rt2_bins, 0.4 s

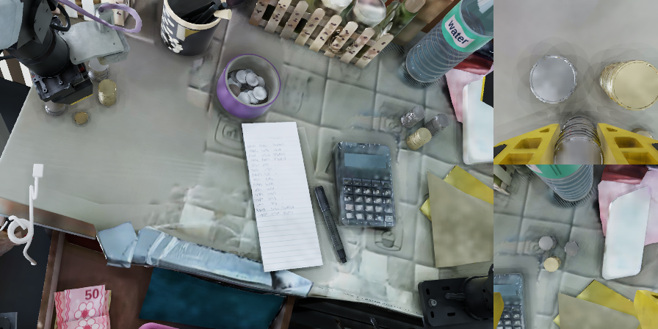R 278 -395 205, 39 -3 -92, -8 -100 0, 90. L 364 225 28, 11 -34 -94, -93 -37 2, 25. Camera 4 192 722, 30 -29 -91, -9 -96 27

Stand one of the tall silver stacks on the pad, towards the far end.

0 128 138 107 128 132 118 43 126 124 163 129 130 130 255
